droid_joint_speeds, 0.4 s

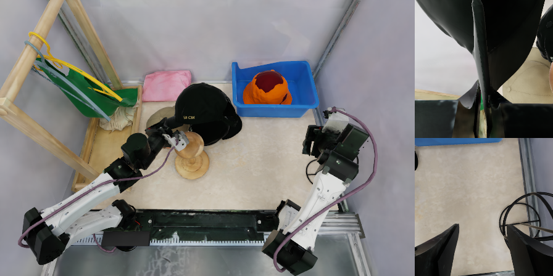R joints -36 48 61 -52 -24 -20, 223 -398 268, 81 -8 -58, -9 -100 1, 64. L joints -43 52 38 9 -15 57, 301 131 297, 88 -46 -9, -31 -43 -85, 2. Camera -166 -38 983, 50 2 -87, 1 -100 -2

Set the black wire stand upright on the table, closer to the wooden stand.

[-0.60, 0.18, 0.37, -0.47, -0.12, -0.44, 0.38, -0.10, -0.06, -0.01, -0.17, -0.22, 0.25, 1.00]
